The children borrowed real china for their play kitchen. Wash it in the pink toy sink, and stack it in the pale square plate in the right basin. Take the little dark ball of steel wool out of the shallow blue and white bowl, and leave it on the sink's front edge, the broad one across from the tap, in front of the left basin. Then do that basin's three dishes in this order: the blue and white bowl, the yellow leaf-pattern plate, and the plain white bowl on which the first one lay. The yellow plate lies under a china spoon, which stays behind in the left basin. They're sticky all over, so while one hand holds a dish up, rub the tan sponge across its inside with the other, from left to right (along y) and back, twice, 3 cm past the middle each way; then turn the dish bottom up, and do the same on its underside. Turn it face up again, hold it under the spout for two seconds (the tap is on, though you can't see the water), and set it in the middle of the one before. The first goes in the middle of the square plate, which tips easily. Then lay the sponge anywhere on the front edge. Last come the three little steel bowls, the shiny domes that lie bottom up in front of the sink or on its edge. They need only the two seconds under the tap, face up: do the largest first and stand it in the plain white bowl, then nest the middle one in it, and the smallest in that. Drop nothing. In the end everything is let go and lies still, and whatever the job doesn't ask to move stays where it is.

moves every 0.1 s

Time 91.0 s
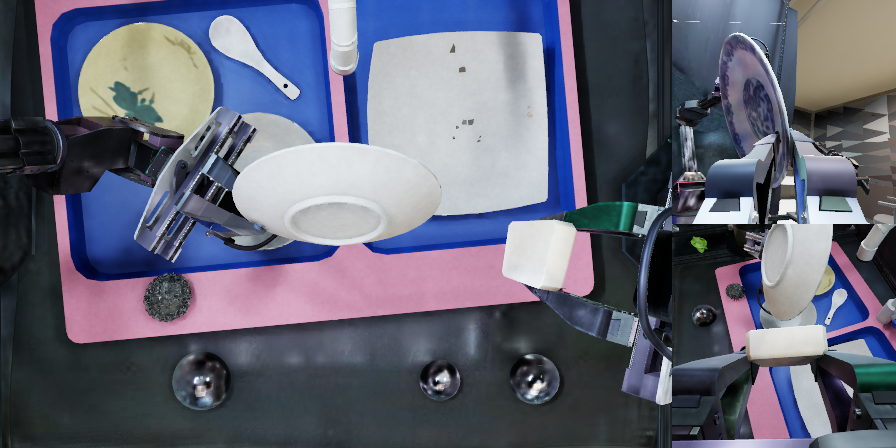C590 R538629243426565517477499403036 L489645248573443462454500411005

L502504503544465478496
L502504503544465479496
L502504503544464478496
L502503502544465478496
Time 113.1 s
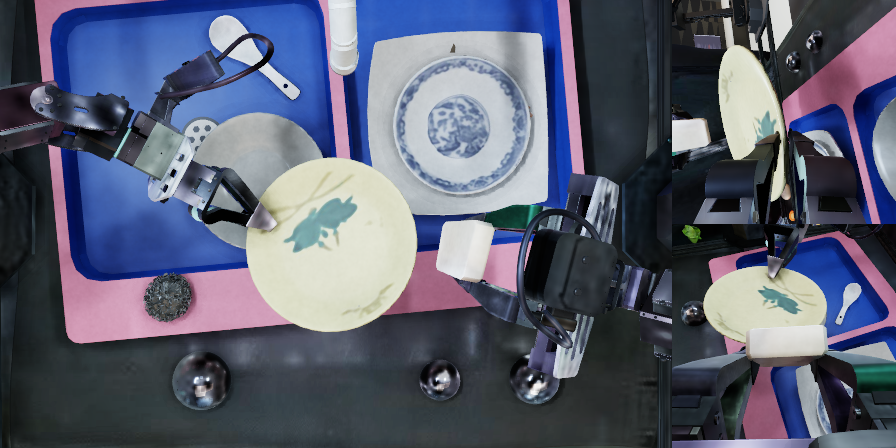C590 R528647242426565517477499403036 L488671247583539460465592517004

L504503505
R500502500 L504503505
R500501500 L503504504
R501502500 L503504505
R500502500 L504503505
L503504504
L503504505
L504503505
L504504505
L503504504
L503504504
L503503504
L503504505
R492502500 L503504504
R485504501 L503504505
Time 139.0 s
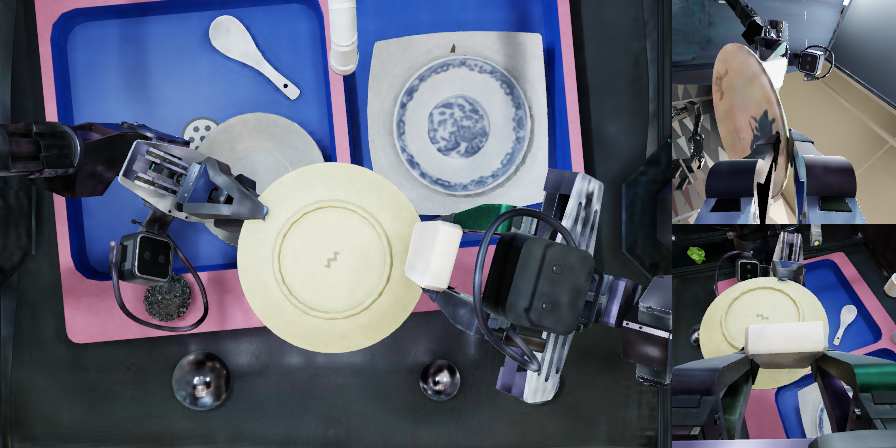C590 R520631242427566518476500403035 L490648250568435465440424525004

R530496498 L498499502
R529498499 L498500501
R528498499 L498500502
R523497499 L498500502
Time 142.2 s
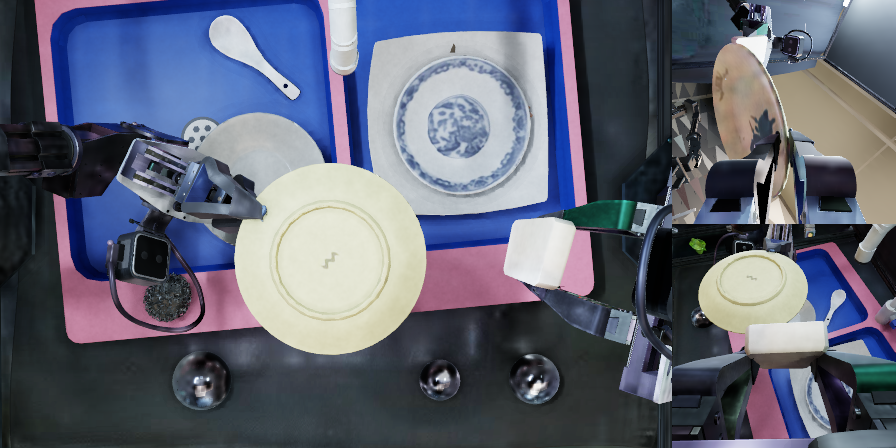C590 R538629243426565517476499403035 L489648250568435465439424523004

R501501499 L500501501532471485496
R501502499 L500501500540463480496
R501502499 L500501499541463479496
L501501499541463479496
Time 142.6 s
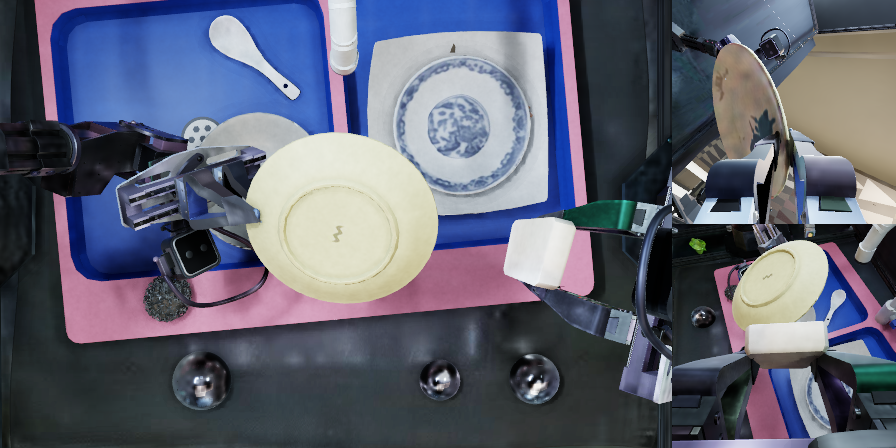C590 R538629243426565517476499403035 L488647250569437464428445458004

L501502500542463479496
R501501499 L502502500542462479496
L503502501542462479496
L503502501542462479496
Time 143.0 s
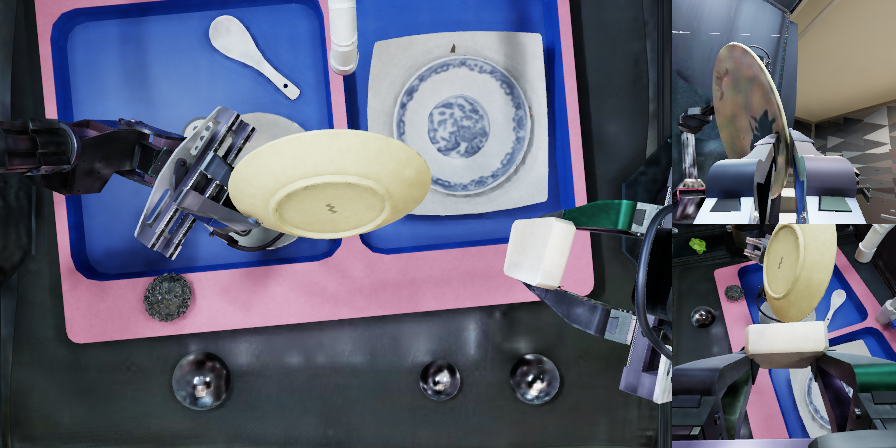C590 R538629243426565517476499403035 L488647250570438465449491415004

L503502500542462478496
L503502500543462478496
L503501500543462478496
L503501501543462478496
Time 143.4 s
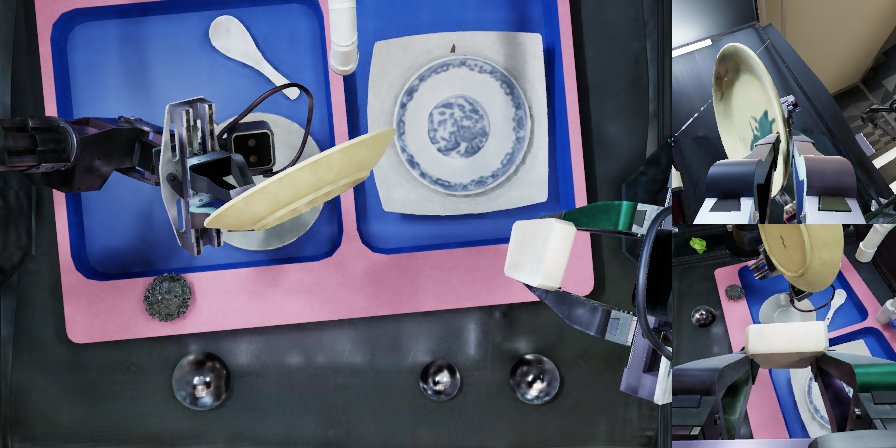C590 R538629243426565517477499403035 L487647249571438466507553416004

L503501500543462478496
L502500500543462478496
L502499499543462478496
L502503502530476491496
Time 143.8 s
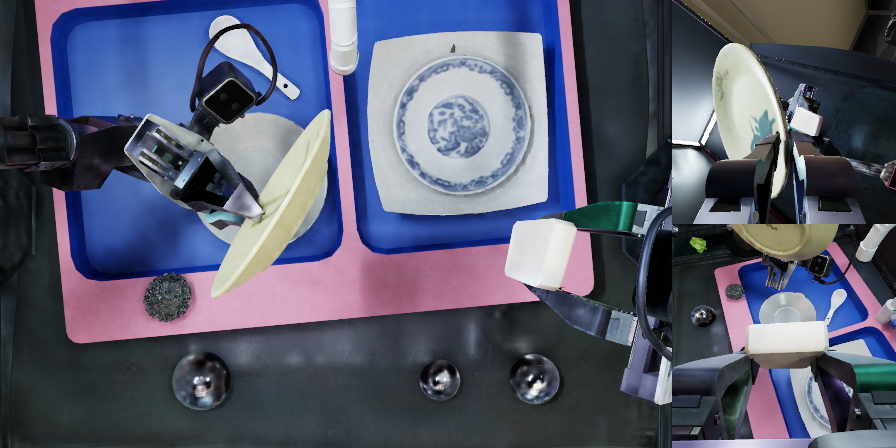C590 R538629243426565517477499403035 L488648249572439468551578465004

L502508505517489504496
L502513508511495514496
L501516509510495518496
L501519509510496520496
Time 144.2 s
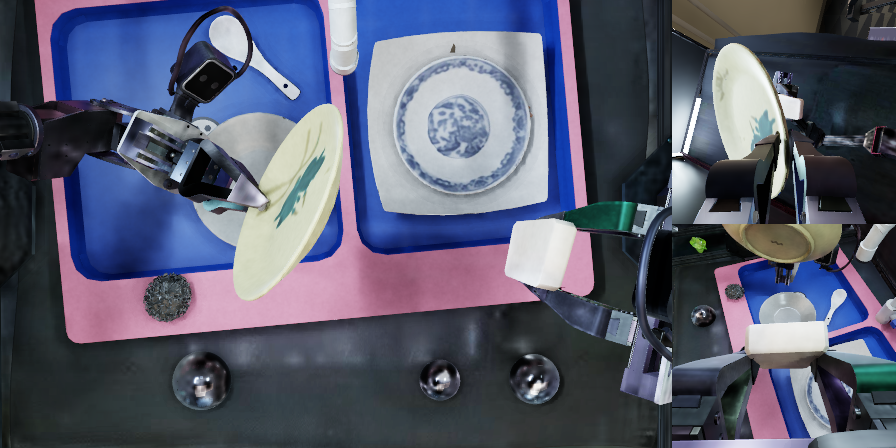C590 R538629243426565517477499403035 L489652252583456467539590480004

L501520509510496521496
L501520509510496521496
L501519509510496521496
L501519510510496521496
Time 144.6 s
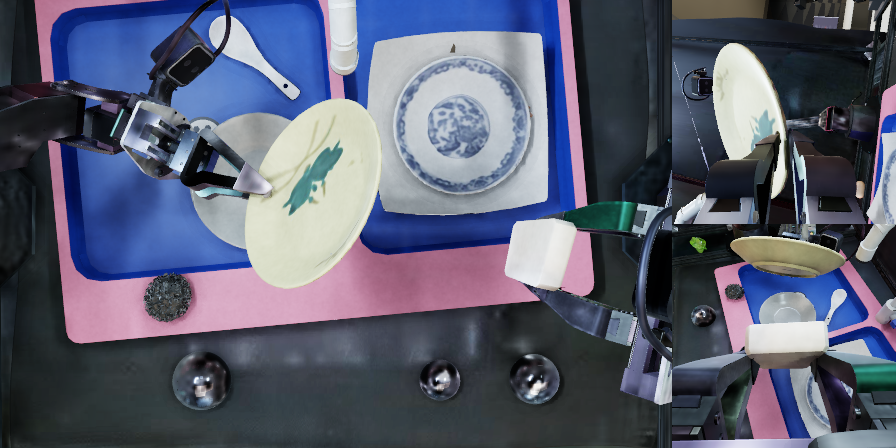C590 R538629243426565517477499403035 L489658255592479467518598488004

L502520511511497521496
L502517516511497520496
L504514520512497520496
L505508525512497519496
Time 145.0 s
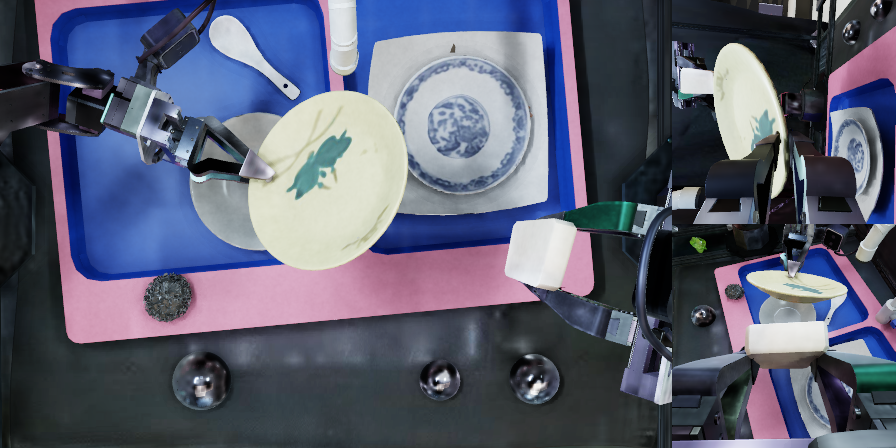C590 R538629243426565517477499403035 L489666260595512470486599497004

L505506530513496519496
L505503535513497519496
L506500537513498518496
L506498528511499511497
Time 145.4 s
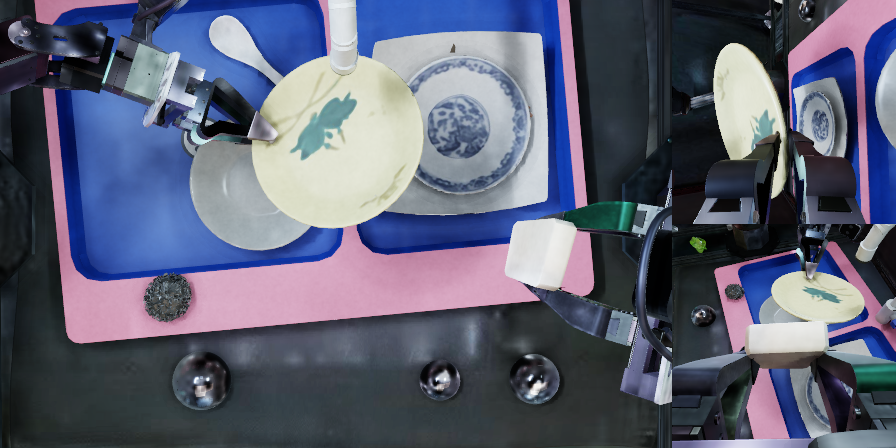C590 R538629243426565517477499403035 L489668270589538476462592504004

L505496525510499509497
L505497523508499509497
L506496523508500508497
L506497522508500507497
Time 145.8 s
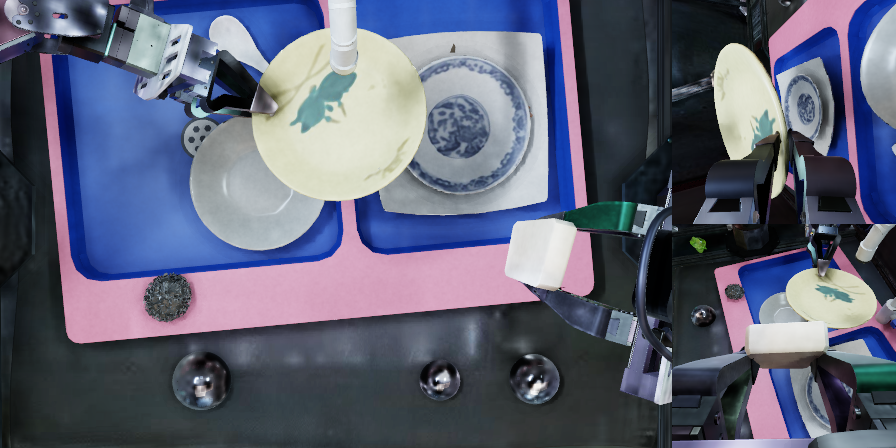C590 R538629243426565517477499403035 L489668276584549480451587508004

L506498518507500505497
L506499515506500504497
L506500514505500504497
L507499514504500504497
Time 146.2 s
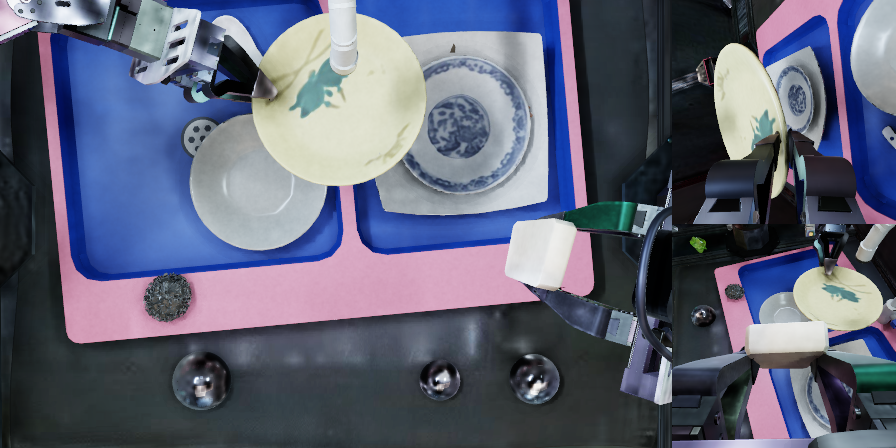C590 R538629243426565517477499403035 L488668279581556482445583510004

L507500515504500504497
L507499515505500503497
L506498512505500501497
L507498509503500500497
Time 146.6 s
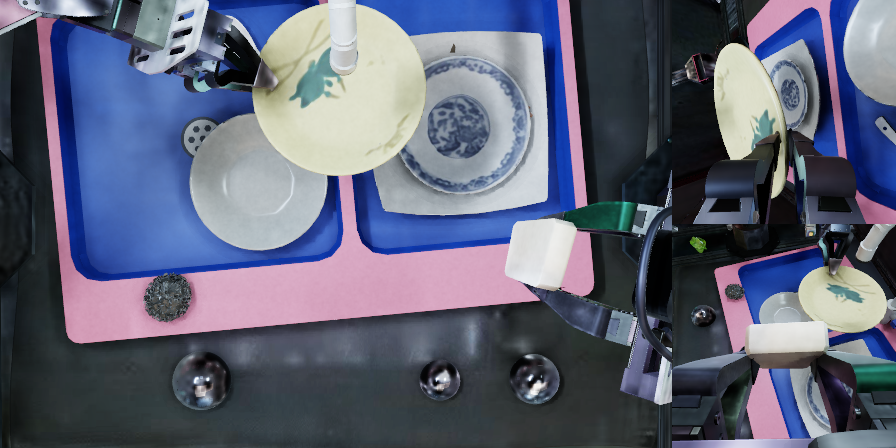C590 R538629243426565517477499403035 L488668281579560483442580512004

L507498507
L507498507
L506498506
L506498506
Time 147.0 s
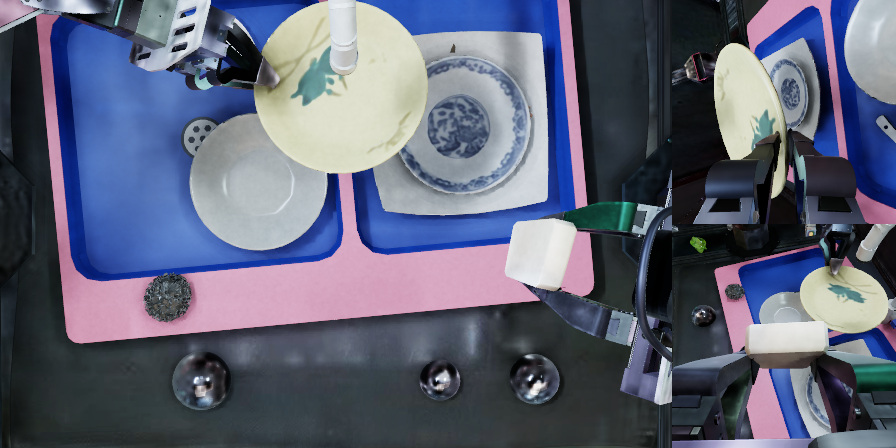C590 R538629243426565517477499403035 L489668282578560483441580512004

L505499505
L505499505
L504499505
L504499504
L504498504
L504500504
L504498504
L504498505
L504498504
L504499504
L504498504
L503499504
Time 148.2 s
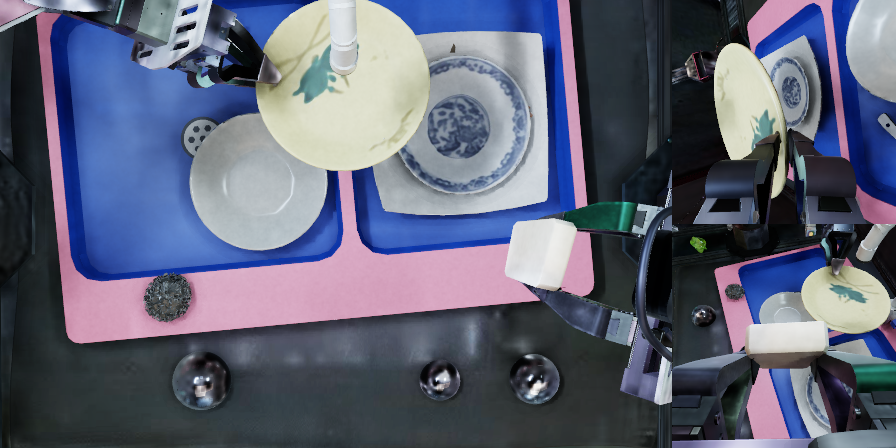C590 R538629243426565517477499403035 L489668282579560484441580512004

L503500503
L503500503
L503499503
L502500502
L503499501
L503499502
L502500502
L502499502
L503500502
L502500502
L503500502
L502500502
L502499502
L508504501502501500497
L513508500503501501497
L523516497503501504497
L530521492503501505497
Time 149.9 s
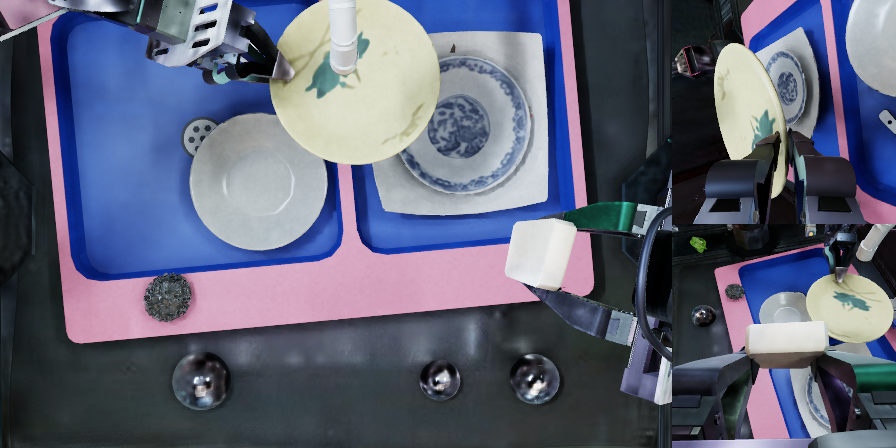C590 R538629243426565517477499403035 L493672284577563485439578512004

L530521490503502505497
L531521490503502505497
L533523492503501505497
L535525490503502505497
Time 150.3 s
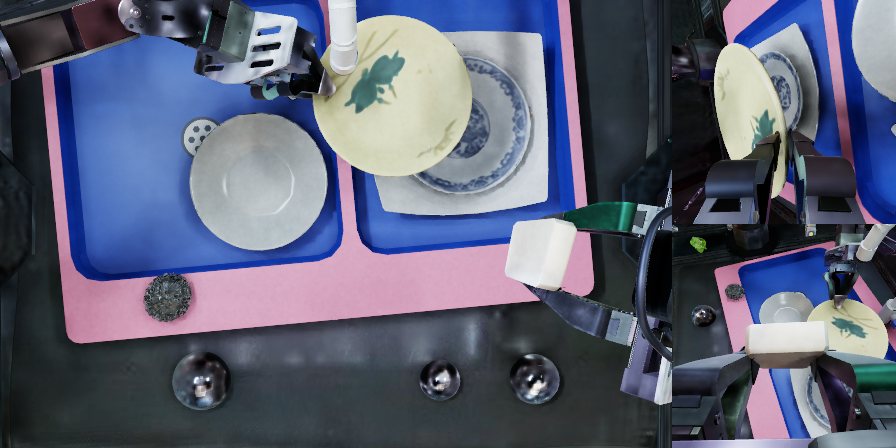C590 R538629243426565517477499403035 L504681281572568486433573513004

L536524490503502504497
L536523491503502504497
L534519493503502503497
L535518494503502501497
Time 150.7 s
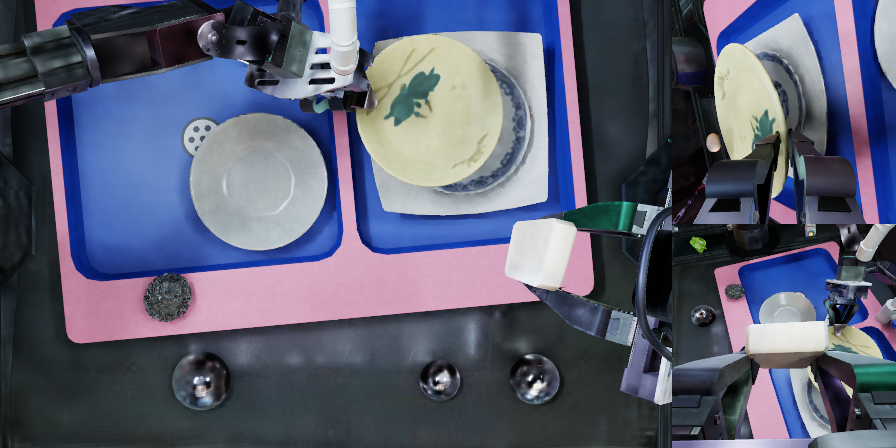C590 R538629243426565517477499403035 L515690280567573486429569514004

L534517495
L530514495
L524511495
L520510497
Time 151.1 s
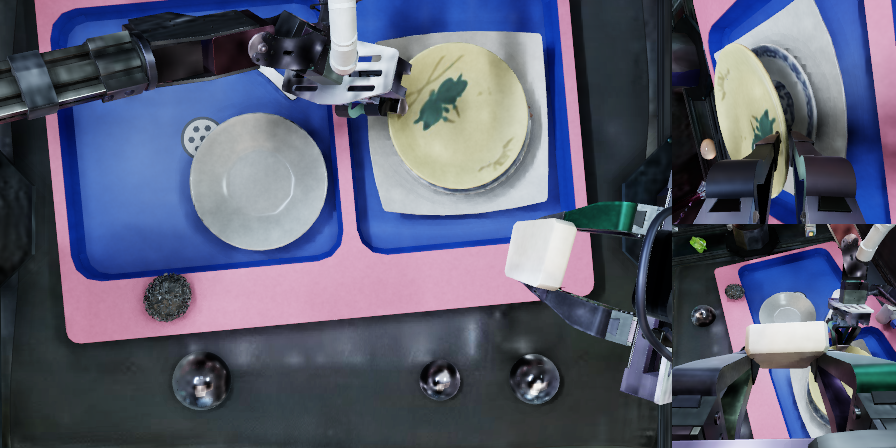C590 R538629243426565517477499403035 L523697280567573486428568514004

L517508496
L513502495
L509501495
L507502495502502498497
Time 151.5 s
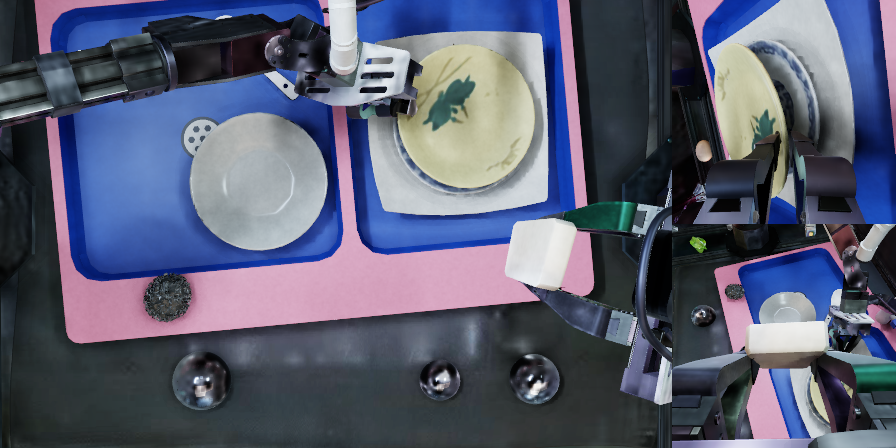C590 R538629243426565517477499403035 L526700280567573487428568514004

L506503495502502499497
L506501495502502499497
L506500496502502498497
L506501494502502498497
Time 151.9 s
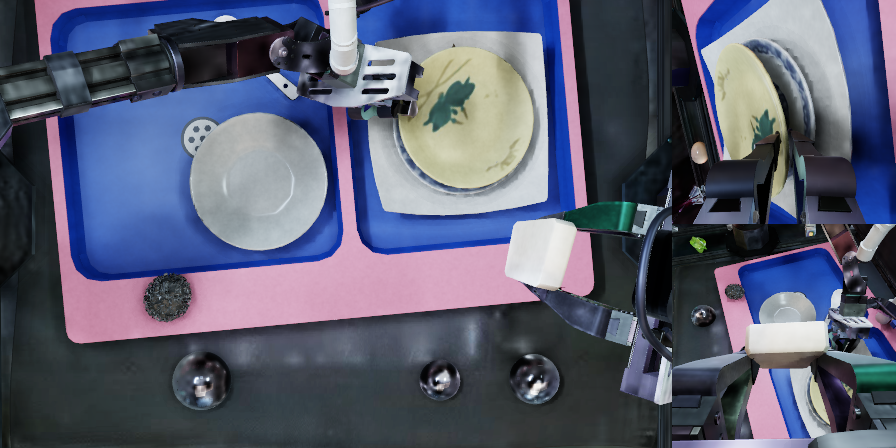C590 R538629243426565517477499403035 L526702280566574486428568514004

L505502495502502498497
L505500495502502498497
L504498495
L503498495502502499497
